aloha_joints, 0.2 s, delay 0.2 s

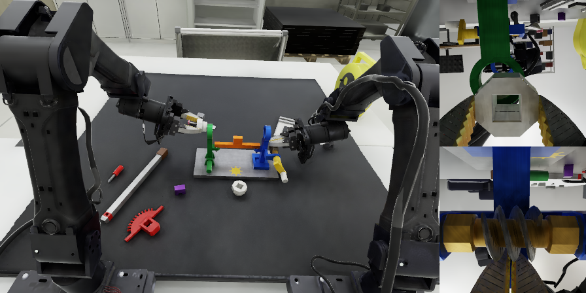R joints -2 127 76 -51 -74 78, 364 -119 97, -1 96 -28, -100 -1 0, 0. L joints 2 115 71 -37 70 -97, 367 102 145, 4 -94 -33, 100 3 5, 37. Camera -155 38 522, 76 -1 -65, 2 -100 4
[0.033, 2.001, 1.235, -0.647, 1.226, -1.695, 0.42, -0.031, 2.220, 1.327, -0.884, -1.286, 1.362, 0.00]

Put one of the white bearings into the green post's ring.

[0.036, 2.022, 1.196, -0.620, 1.262, -1.707, 0.00, -0.030, 2.218, 1.327, -0.884, -1.284, 1.362, 0.00]
